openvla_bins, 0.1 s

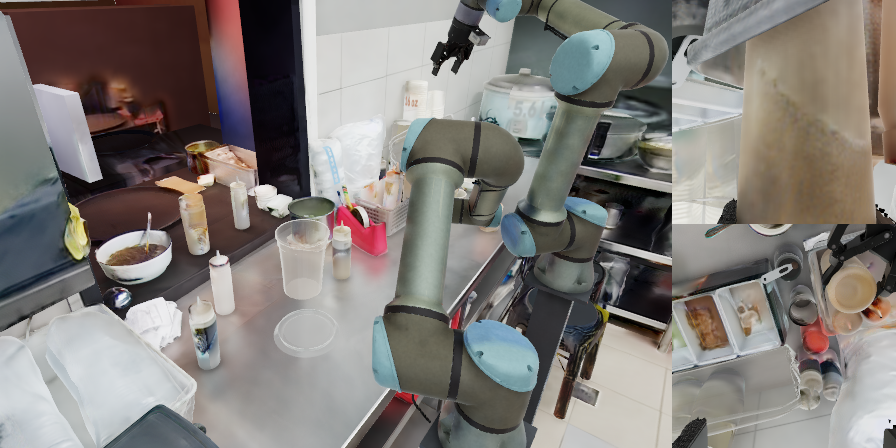R 345 -483 1393, -22 67 71, -82 27 -51, 87. L 270 -207 1504, -9 -24 97, -100 3 -9, 62. Camera 732, 0 -88 -48

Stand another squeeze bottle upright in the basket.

128 128 128 128 128 128 255 130 133 131 127 128 128 66
